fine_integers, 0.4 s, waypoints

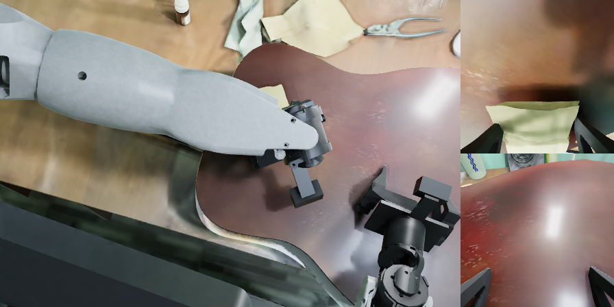R 415 -281 151, 86 1 -52, -3 -100 -6, 89. L 418 -62 168, 20 15 -97, -63 78 -1, 64. Camera 166 -73 1199, 19 7 -98, 32 -95 0
41471,-28069,15059,-27026,786,-15224,8926,41829,-6172,16849,-9660,27340,1109,6450

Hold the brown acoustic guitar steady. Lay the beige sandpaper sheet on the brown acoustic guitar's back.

40790,-28057,13636,-27401,758,-14639,8926,41604,-6019,15801,-9612,27411,1139,6166
